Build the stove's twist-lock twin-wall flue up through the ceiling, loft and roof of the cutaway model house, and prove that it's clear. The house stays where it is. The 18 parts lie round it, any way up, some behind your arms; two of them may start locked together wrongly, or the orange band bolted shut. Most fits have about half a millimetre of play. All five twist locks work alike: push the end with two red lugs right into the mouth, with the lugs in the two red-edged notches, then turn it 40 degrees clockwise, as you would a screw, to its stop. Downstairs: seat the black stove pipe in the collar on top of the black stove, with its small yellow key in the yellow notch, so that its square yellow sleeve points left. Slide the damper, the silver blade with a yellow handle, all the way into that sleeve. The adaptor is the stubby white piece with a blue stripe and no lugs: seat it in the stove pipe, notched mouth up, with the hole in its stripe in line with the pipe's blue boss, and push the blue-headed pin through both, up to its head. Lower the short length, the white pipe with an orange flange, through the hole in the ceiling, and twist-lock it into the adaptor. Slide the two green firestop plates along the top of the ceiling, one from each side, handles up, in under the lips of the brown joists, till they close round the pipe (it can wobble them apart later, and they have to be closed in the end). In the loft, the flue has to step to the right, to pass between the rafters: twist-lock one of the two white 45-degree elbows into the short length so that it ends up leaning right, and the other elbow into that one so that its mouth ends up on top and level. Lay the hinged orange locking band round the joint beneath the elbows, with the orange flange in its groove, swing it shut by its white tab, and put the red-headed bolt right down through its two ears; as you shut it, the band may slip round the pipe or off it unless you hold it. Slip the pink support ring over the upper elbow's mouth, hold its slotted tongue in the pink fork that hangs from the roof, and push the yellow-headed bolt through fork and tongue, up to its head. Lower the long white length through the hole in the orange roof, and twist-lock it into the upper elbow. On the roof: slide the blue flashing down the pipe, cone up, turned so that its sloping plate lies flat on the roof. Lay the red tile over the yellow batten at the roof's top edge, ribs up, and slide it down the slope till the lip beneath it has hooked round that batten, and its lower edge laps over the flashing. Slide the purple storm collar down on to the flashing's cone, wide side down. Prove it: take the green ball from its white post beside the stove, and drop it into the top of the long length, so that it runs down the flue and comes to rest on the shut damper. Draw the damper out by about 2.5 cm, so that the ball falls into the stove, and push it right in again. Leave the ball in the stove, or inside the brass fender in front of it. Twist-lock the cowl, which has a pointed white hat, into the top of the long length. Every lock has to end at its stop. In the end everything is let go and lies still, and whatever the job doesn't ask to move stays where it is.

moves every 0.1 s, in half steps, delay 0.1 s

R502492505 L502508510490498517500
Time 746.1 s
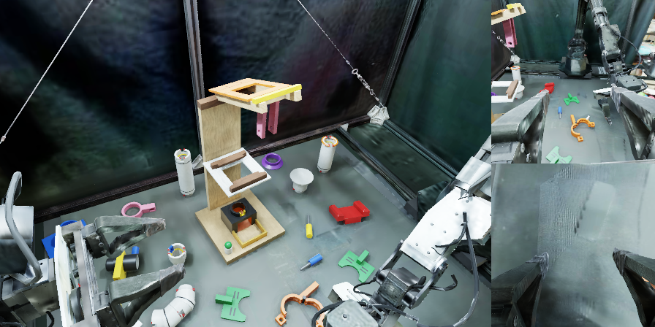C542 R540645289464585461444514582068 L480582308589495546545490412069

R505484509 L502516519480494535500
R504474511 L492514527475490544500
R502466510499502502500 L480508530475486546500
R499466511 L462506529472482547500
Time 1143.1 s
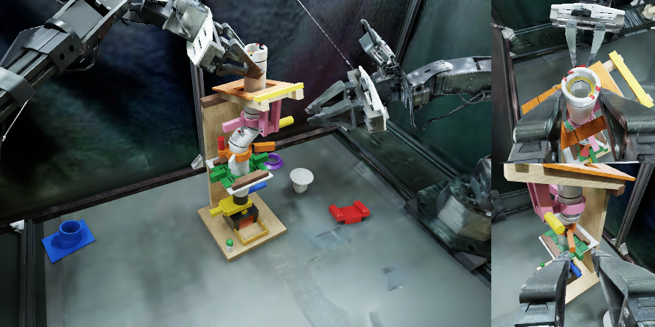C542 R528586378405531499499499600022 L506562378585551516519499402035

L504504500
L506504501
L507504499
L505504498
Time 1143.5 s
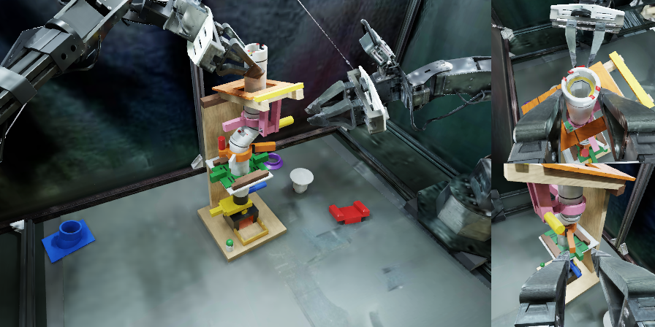C542 R528586378405531499499499600022 L506562378585551515519498402035

L503502497
hold
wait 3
L501502498500502500520
L500502500500502500520
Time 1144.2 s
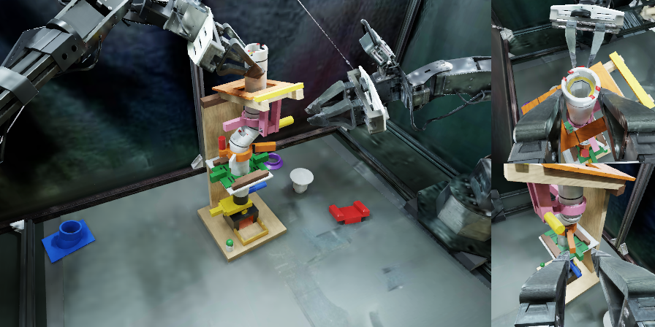C542 R528586378405531499499499600022 L507562378585550514518498402037

L500500500500500500517
hold
hold
hold
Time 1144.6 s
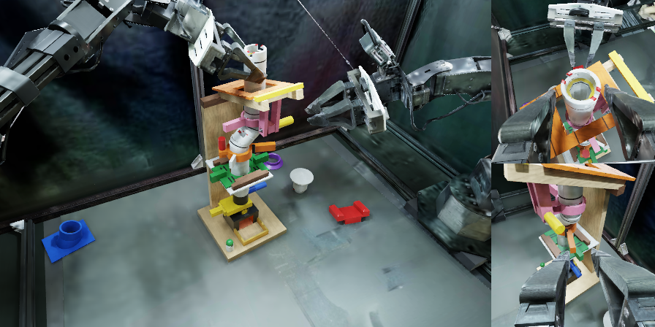C542 R528586378405531499499499600022 L507563378585551514517498402053

hold
hold
hold
L501496498
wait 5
L492492498500500500515
L484488497500498500515
L474482495500498500509
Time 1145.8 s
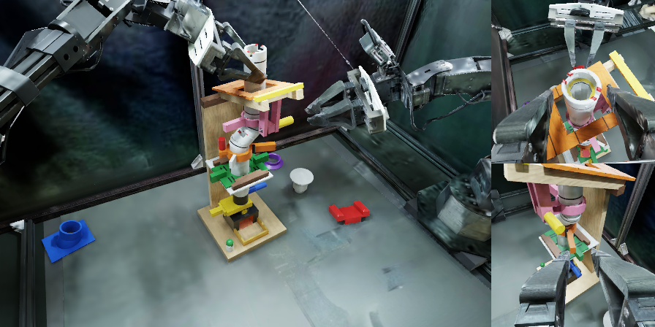C542 R528586378405531499499499600022 L507562378585551514517498402067

L465476495
L451476497
L446472497
L453476492499492493500
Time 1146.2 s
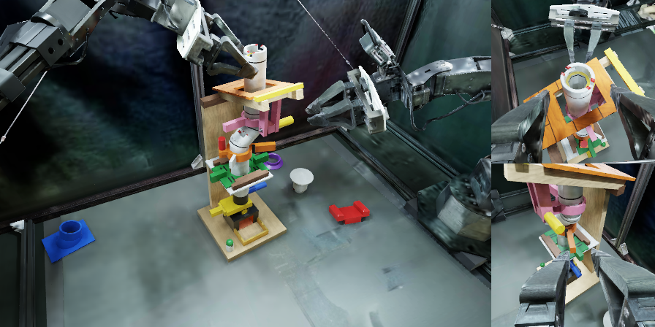C542 R528586378405531499499499600022 L501558377585551514518498402068

L462484487496486489500
L466496482494478484500
L464504481491470481500
L455520477490462478500
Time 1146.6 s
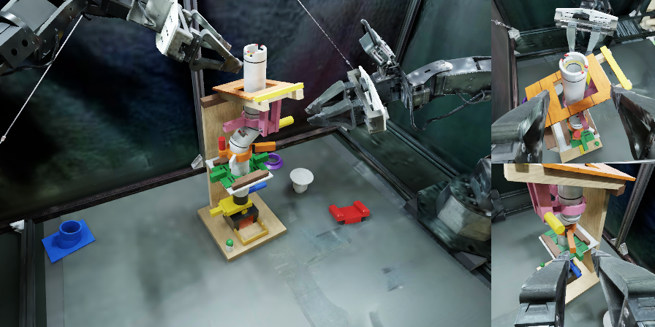C542 R528586378405531499499499600022 L495556373587544523528493404068

L447534476489458477500
L441552480487454481500
L440564488488454483500
L439580498486454487500
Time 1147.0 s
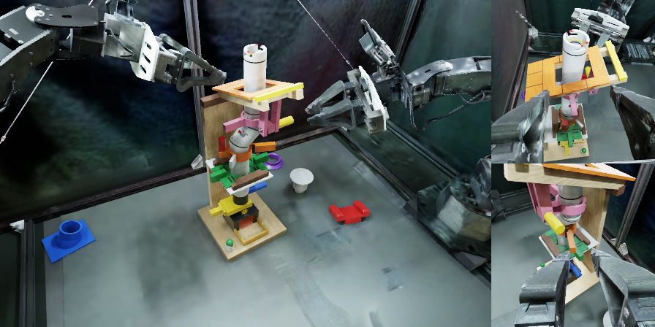C542 R528586378405531499499499600022 L486561369584535543550483415068

L440590506483454488500
L440600512484454492500
L441604514483454494500
L441608517484456497500
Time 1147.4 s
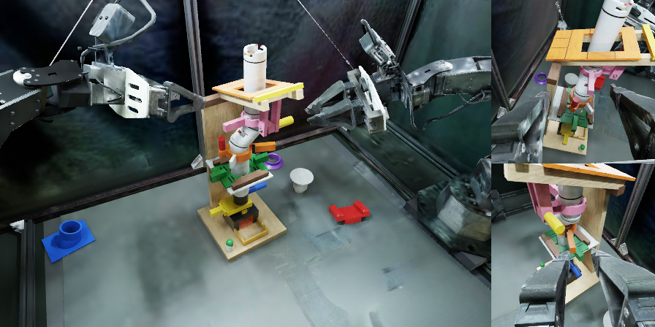C542 R528586378405531499499499600022 L476575370571533562570473434068

L442612515483456499500
L436624515482454505500
L432630515483452508500
L425634510482452511500
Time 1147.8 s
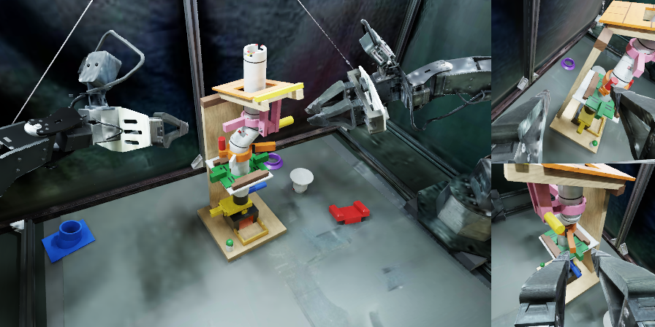C542 R528586378405531499499499600022 L465591373552538577585468458068

L422642506479452517500
L418644502479454521500
L416642496478454525500
L413638489480454530500
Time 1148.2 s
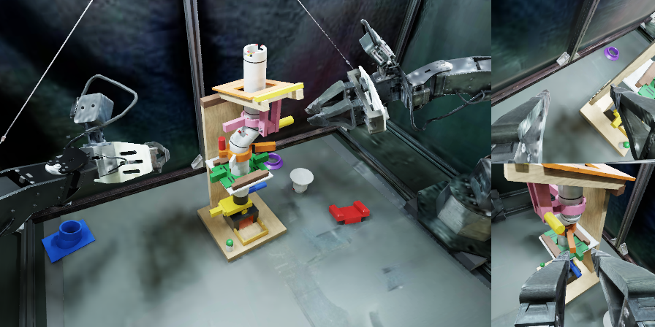C542 R528586378405531499499499600022 L451611375524549584595472489068

L410636481480456535500
L404630469480456539500
L399622462481456542500
L393608451481458546500
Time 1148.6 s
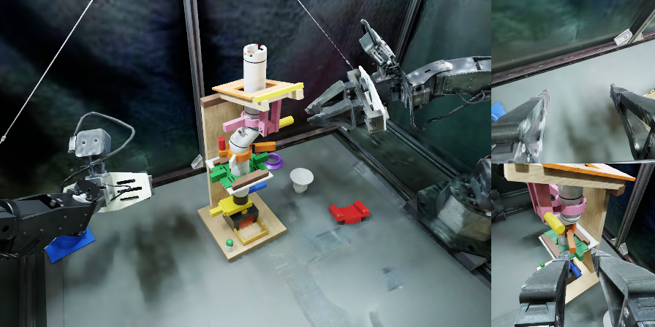C542 R528586378405531499499499600022 L436630372490558581598491518068

L392598442481458551500
L398578435483464552500
L405560434485468552500
L420542439485476546500
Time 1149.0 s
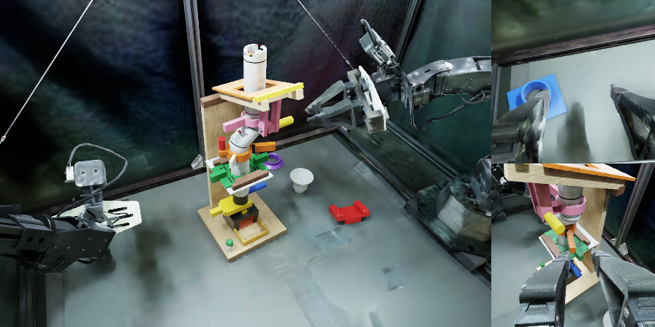C542 R528586378405531499499499600022 L420641363456556570589518541068

L431532444488480541500
L455522459490490526500
L474518475492498516500
L487514485494502508500
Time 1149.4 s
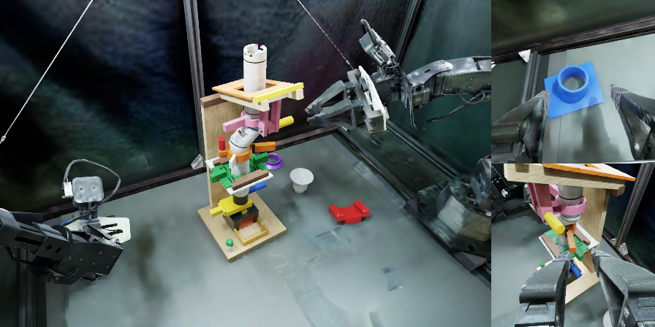C542 R528586378405531499499499600022 L413643358442550564582532548068

L491514487494502508500
L491514487495502506500
L491516487493502506500
L491510491496502505500
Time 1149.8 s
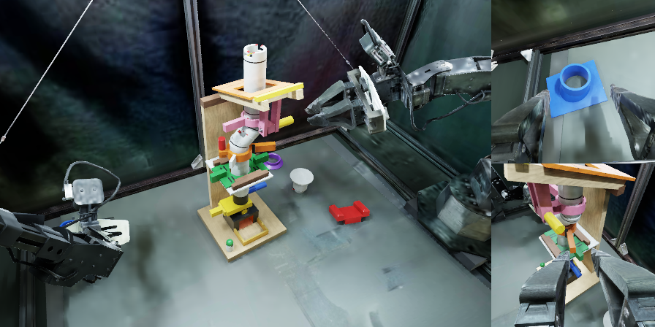C542 R528586378405531499499499600022 L412644357442550564581534547068

L494508495
L496504498
hold
hold
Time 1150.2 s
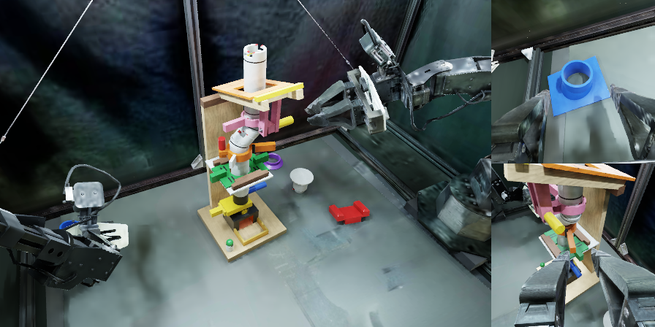C542 R528586378405531499499499600022 L412645357442550564581536546068

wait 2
L486510511
L476518520
L471518520498498499500
L478516519
L485512519
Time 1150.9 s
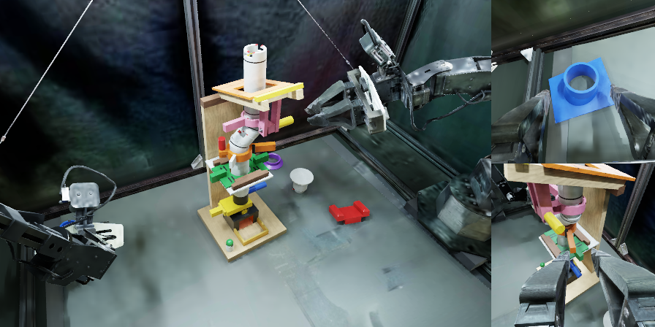C542 R528586378405531499499499600022 L407648359441551563581536546068

L489508519
L492506518
L492504516
L493504519
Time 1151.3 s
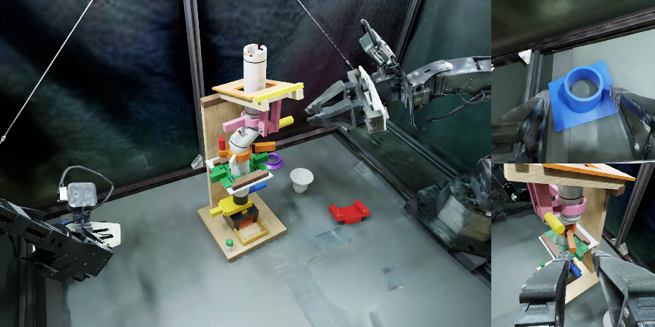C542 R528586378405531499499499600022 L405650361442551563581536546068

L492506518
L494504517
L497500512
L498500508
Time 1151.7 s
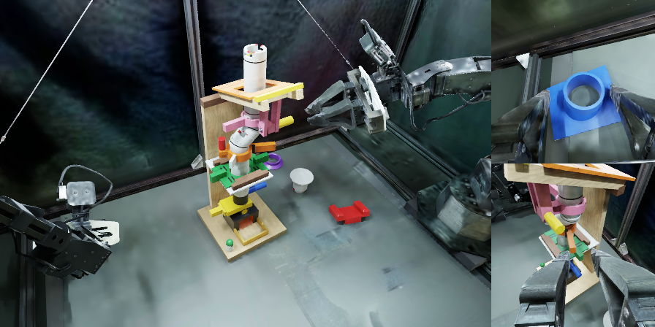C542 R528586378405531499499499600022 L404651363442551563581536546068

L500500504
L500500504
hold
hold
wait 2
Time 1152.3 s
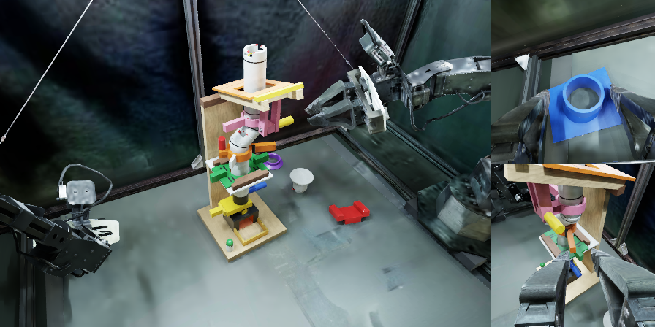C542 R528586378405531499499499600022 L404651363442551563581536546068

hold
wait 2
L500500500500500500460
L500500500500500500460
L499498502502498501460
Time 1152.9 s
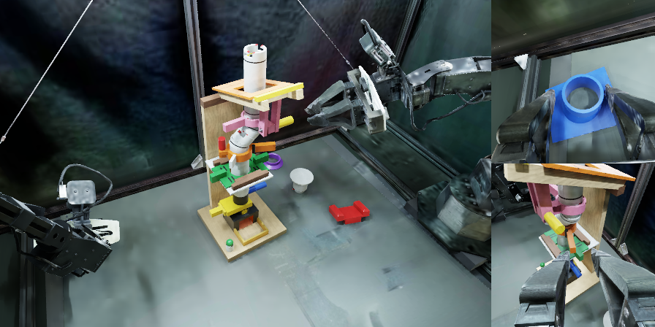C542 R528586378405531499499499600022 L404651363442551563581535546043

L500498500500500500460
L500498500500500500460
L500498500500500500460
hold
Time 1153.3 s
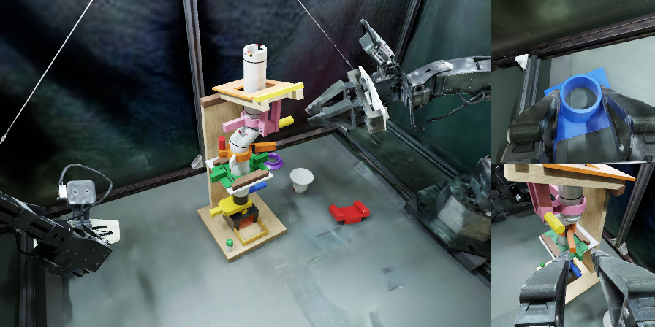C542 R528586378405531499499499600022 L404651363441551563581536547043

hold
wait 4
L502480501
L501462503
L508468510503502495490
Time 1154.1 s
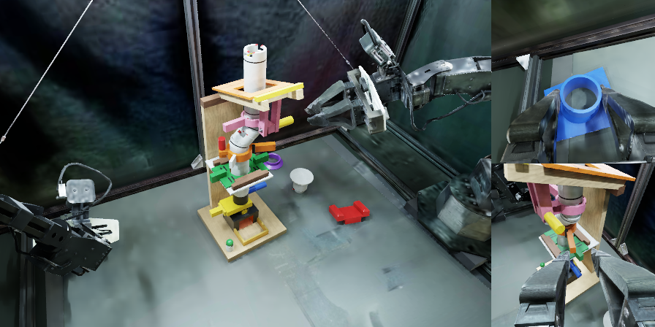C542 R528586378405531499499499600022 L404648363441551563581536546043

L516482518504504491490
L524492524503506488490
L526492530506508487490
L540486543508512482490
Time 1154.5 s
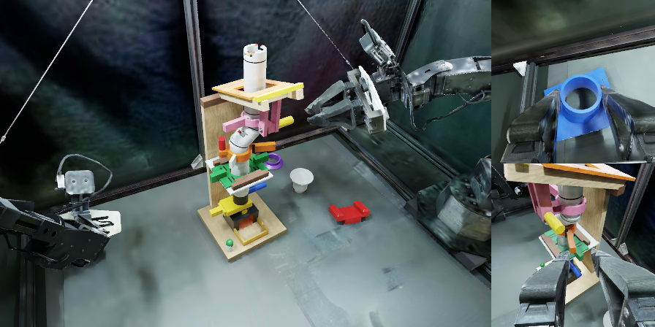C542 R528586378405531499499499600022 L407646366447554565585530544043

L552480555509516476490
L560474561510518474490
L559470558510518474490
L554468551510518478490
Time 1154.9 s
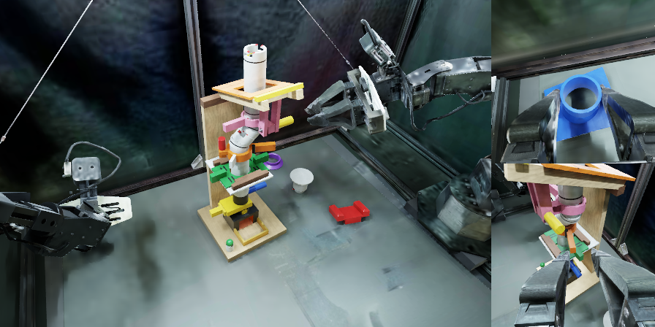C542 R528586378405531499499499600022 L417644375462558572592515537043

L551466548509516480490
L544468542508514482490
L542468539509514484490
L547460541510518483490
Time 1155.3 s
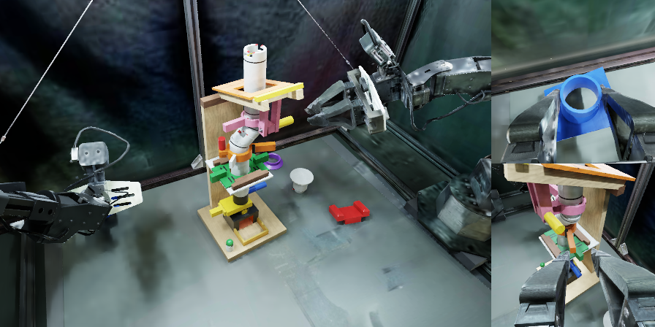C542 R528586378405531499499499600022 L424639382475559577596503528043

L553448547511520481490
L572428553512526475490
L582414555513532471490
L589398554515538472490
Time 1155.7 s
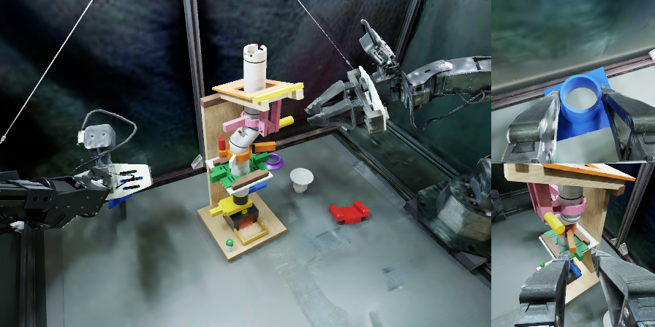C542 R528586378405531499499499600022 L436630389495556582598488514043

L587390546516538474490
L583382534514540478490
L580376528515540481490
L574370516514542484490
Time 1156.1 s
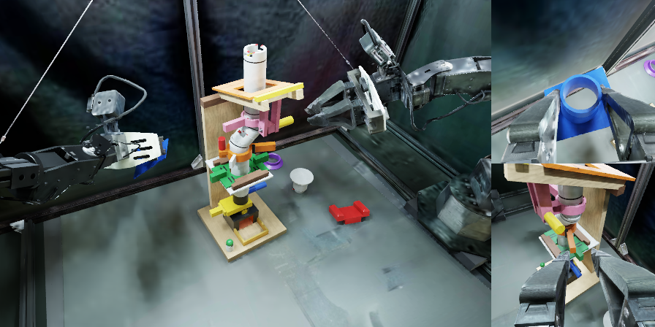C542 R528586378405531499499499600022 L451613395523549584596473490043

L571366508515542487490
L562376500513540491490
L553386494512536492490
L544398491511530494490
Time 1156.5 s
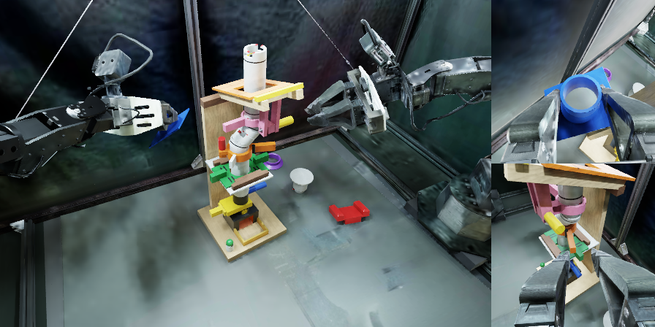C542 R528586378405531499499499600022 L462594395546542578588468465043

L538408489510528498490
L528424491509522500490
L524436491507516499490
L518448495505512498490
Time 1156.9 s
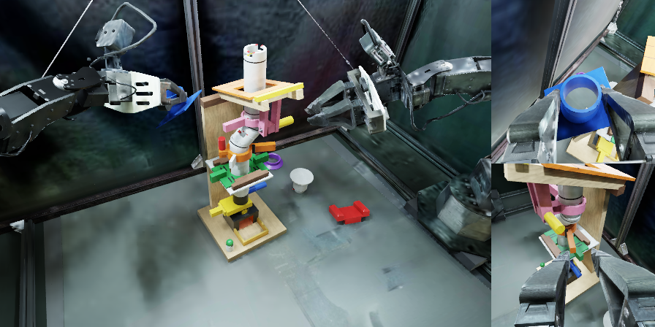C542 R528586378405531499499499600022 L468583393557539572582470452043

L516456499505510498490
L515458500505508498490
L515460500505508498490
L517464501504508500490
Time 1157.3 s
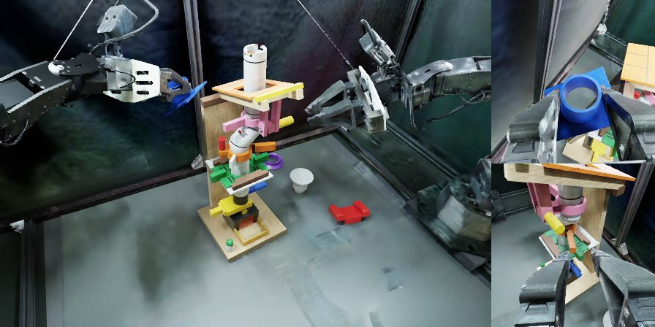C542 R528586378405531499499499600022 L470578393561538569579471446043

L519466502504510500490
L522462501504510500490
L524468500504510500490
L529468500502512501490
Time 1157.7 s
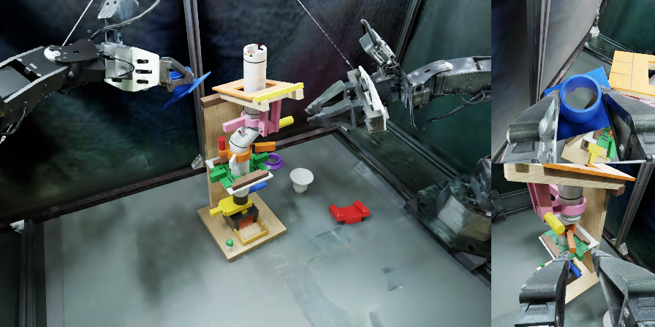C542 R528586378405531499499499600022 L472572392564537567577473442043

L529466500504514502490
L525476498502510501490
L517486501
L513494501
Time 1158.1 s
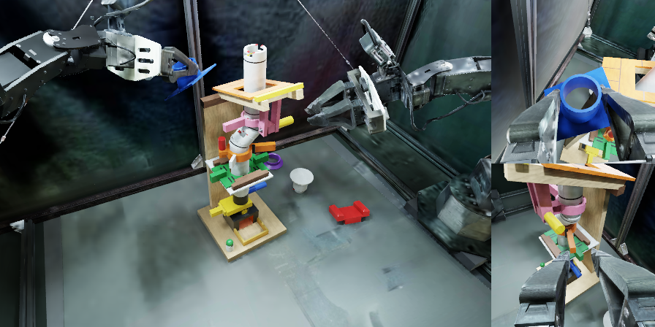C542 R528586378405531499499499600022 L475569392567537564574474438043

L512496503
L510494502
L511494501
L509496500
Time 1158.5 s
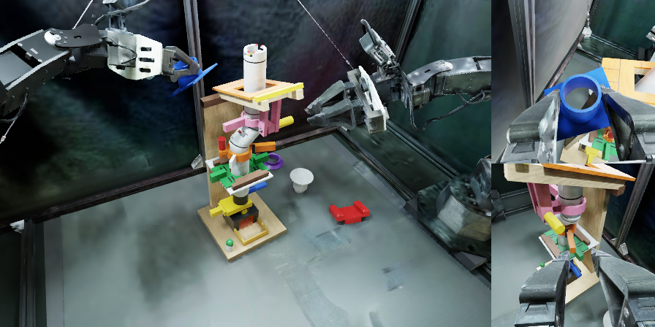C542 R528586378405531499499499600022 L476569392567537564574474437043

L505496503
hold
hold
hold
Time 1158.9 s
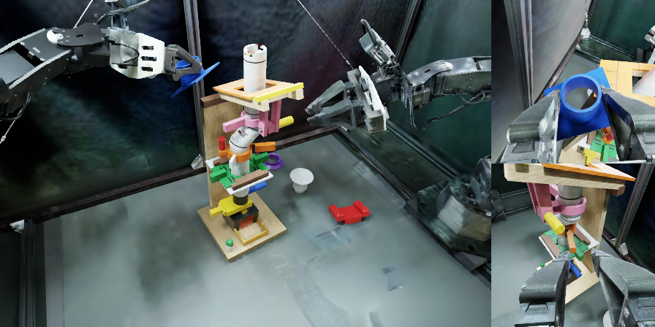C542 R528586378405531499499499600022 L476568392568536564573474437043

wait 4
L511484496502506501490
L520472494503512503490
L529460489504518506490
L534454485506520507490
L537450482507522510490
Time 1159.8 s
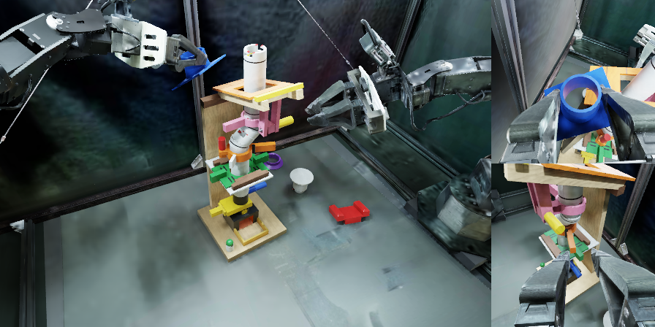C542 R528586378405531499499499600022 L481562391573537558568477430043

L537448482506524511490
L533456482505520509490
L525464485503516508490
L518476490504512506490
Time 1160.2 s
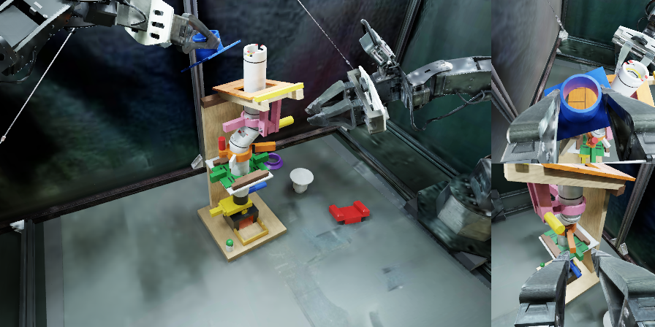C542 R528586378405531499499499600022 L487554388577539550559483422043

L512484492502508505490
L510484493503506503490
L510486492502506505490
L512486492502506505490
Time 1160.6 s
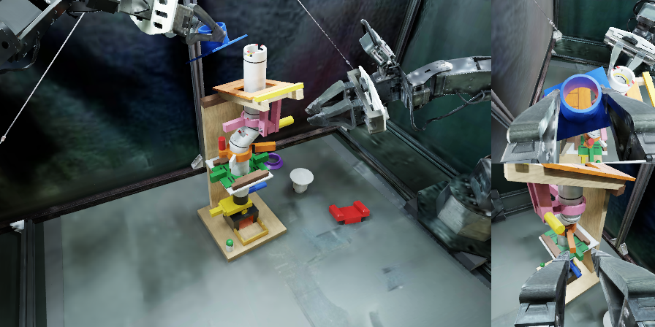C542 R528586378405531499499499600022 L489551387579540547556486418043

L512486492502506505490
L514486493503508503490
L515484491503508503490
L513486491502508505490
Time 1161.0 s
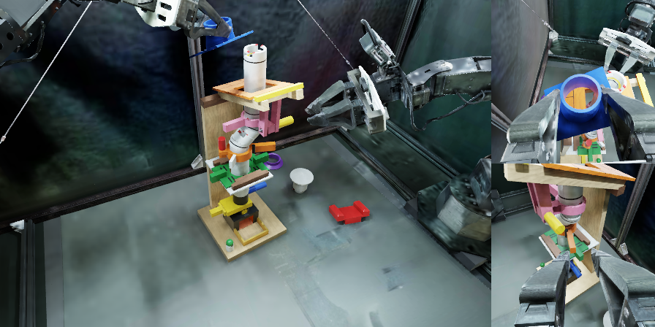C542 R528586378405531499499499600022 L492548386580542544553488416043

L513486491502506505490
L513488491502506505490
L514488493503506503490
L514488493503506503490
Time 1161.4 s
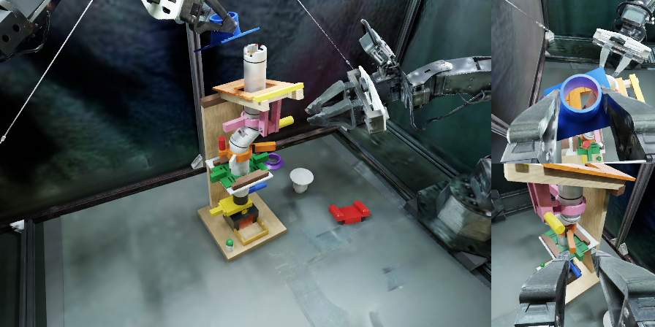C542 R528586378405531499499499600022 L494546384580543541549491414043

L515488491503506503490
L516488490502508505490
L516490490502508505490
L517490492503506503490
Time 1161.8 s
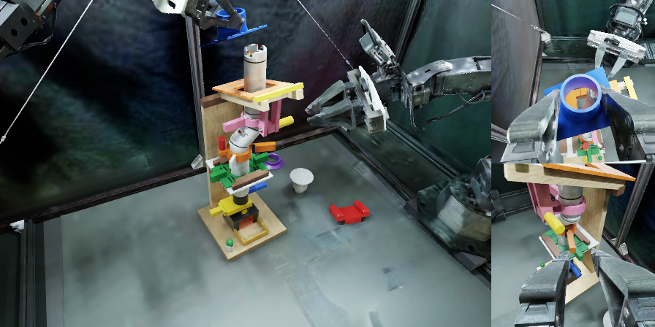C542 R528586378405531499499499600022 L497544383581545538546494411043

L517490492503506503490
L517492492502506505490
L518490490502506505490
L515492491503506503490
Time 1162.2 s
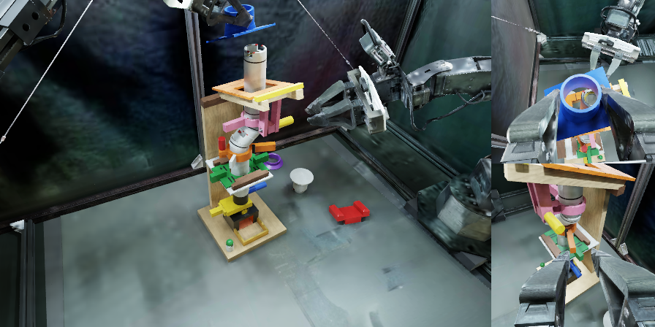C542 R528586378405531499499499600022 L500543382581547536542496410043

L515492491503506503490
L516490490503506503490
L517490488504506506490
L516494490504506506490
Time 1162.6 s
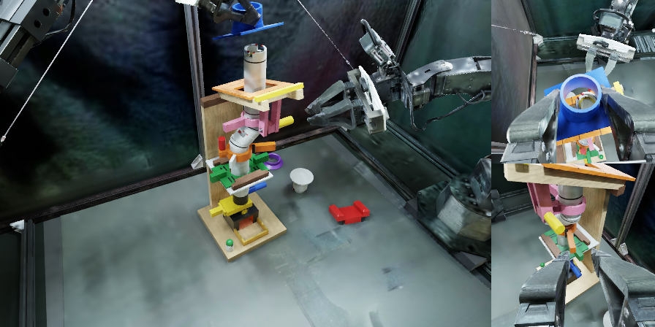C542 R528586378405531499499499600022 L503541380581548534539499408043

L517492488505506504490
L510500492
L504508495
L498516499
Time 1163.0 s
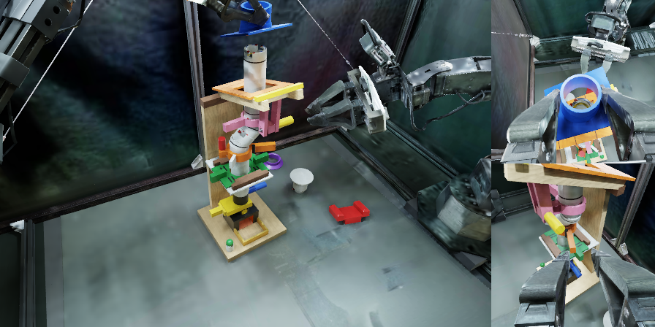C542 R528586378405531499499499600022 L506542379581549532536501407043

L495516497
L493500490
L493490490
L493486490
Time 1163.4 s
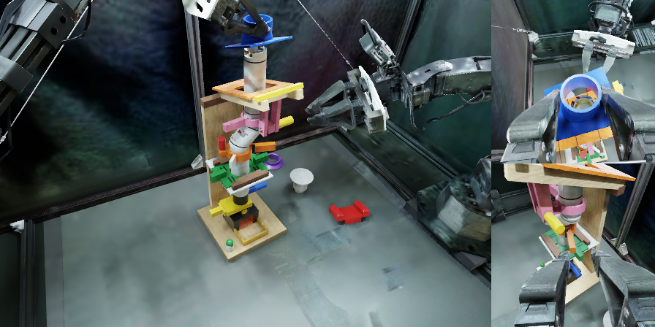C542 R528586378405531499499499600022 L506546380581550532537500407043

L493486490
L493484490
L493484490
L495488491
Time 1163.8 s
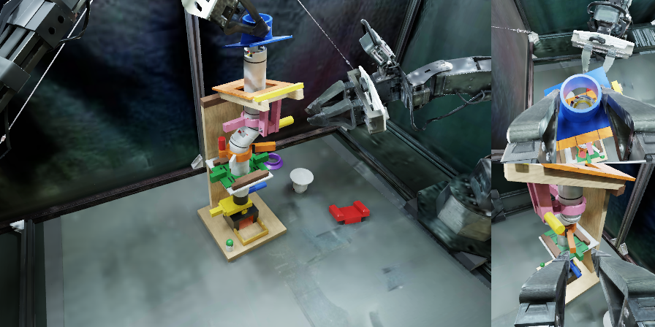C542 R528586378405531499499499600022 L506545379581549532536500407043

L497496497
hold
hold
hold
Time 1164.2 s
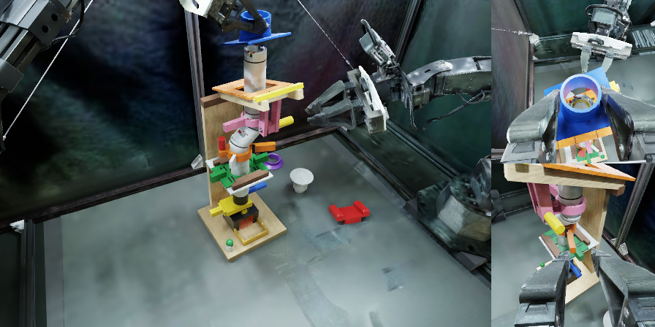C542 R528586378405531499499499600022 L506544379581549532537501407043

L501504498497498501490
L502504496
L499504497
L502506496
L500506500
L503506499
